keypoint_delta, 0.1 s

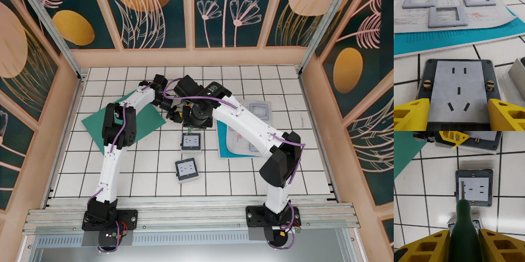R -18 727 434, -21 95 23, 98 21 1, 24. L -41 885 581, 88 43 -20, -22 -1 -98, 50. Camera 933, 0 87 49, 100 0 0

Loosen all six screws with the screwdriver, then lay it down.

R505498490538508506491496504 L497516496493515504488522493
